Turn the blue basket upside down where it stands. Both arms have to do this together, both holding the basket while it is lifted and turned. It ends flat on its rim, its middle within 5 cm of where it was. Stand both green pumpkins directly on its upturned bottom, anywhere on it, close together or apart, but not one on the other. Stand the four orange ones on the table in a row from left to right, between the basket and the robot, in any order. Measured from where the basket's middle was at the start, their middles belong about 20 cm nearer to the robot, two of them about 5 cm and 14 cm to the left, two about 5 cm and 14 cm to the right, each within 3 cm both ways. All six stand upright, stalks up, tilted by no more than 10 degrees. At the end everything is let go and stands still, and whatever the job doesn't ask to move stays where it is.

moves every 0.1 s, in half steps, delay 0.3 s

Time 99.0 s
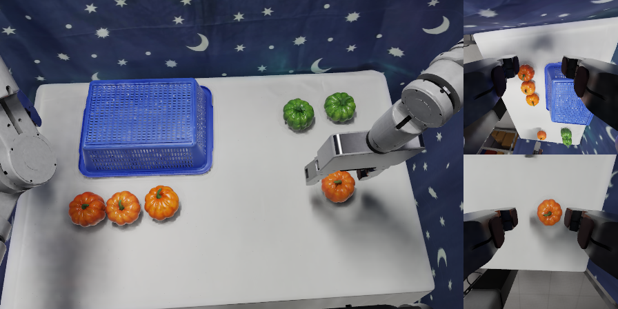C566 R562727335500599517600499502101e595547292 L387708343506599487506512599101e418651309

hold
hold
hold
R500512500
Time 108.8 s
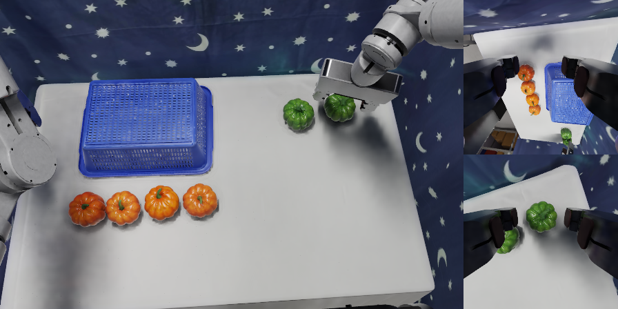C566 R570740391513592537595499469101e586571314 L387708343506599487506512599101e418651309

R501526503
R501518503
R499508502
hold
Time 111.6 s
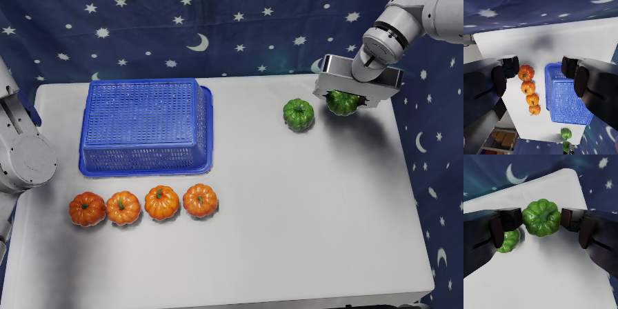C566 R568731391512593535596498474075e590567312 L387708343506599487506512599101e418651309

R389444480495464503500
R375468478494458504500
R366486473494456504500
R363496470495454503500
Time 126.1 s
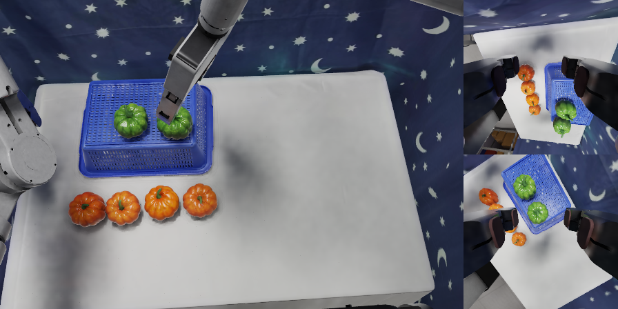C566 R472689363473595517551500586101e576570311 L387708343506599487506512599101e418651309

hold
hold
hold
hold
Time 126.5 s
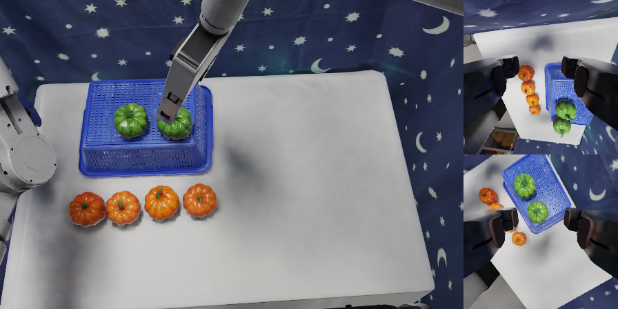C566 R472689363473595517551500586101e576570311 L387708343506599487506512599101e418651309

hold
hold
hold
hold
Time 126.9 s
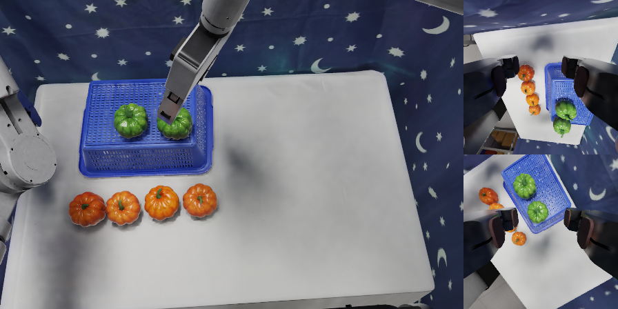C566 R473689363473595516551500586101e576570311 L387708343506599487506512599101e418651309

hold
hold
hold
hold
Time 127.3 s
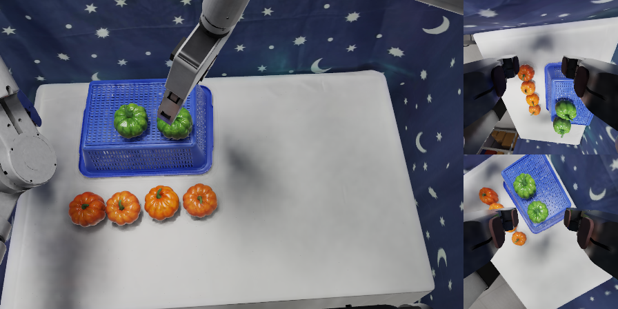C566 R473689363473595516551500586101e576570311 L387708343506599487506512599101e418651309

done
